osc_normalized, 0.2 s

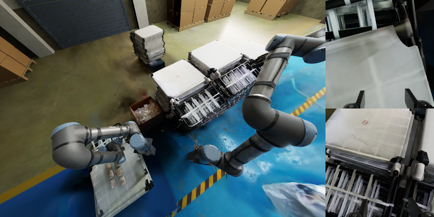R 614 -519 1118, 31 52 -80, 85 -52 0, 60. L -77 579 450, 10 -7 -99, 52 -85 11, 60. Camera -105 3 1592, 49 14 -86, 15 -99 -7

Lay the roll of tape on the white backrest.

[0.000, 0.000, 0.000, 0.000, 0.000, 0.000, -0.36, 0.335, -0.174, -0.028, -0.072, 0.037, -0.194, -0.40]
